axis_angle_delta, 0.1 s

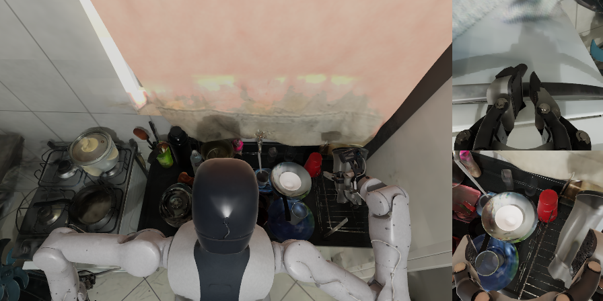R 356 -451 388, 76 29 -58, 36 -93 1, 121. L -81 668 -62, 24 27 -93, -46 88 14, 3. Camera -119 -23 1280, 52 3 -85, 4 -100 -1

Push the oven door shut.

left position: 1.8 0.3 0.0; rotation: 0.33 -0.92 -0.19 0.8; gripper: 0.3
